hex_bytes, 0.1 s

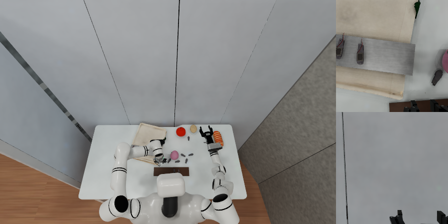R 271 1221 657, -20 -3 98, 98 9 20, 62. L -65 1318 424, 2 99 10, 100 -2 -3, 28. Camera 1403, -1 84 55, 100 1 0

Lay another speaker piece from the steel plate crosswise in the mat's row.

8008008008008008000008677467E67F17E181F8C4
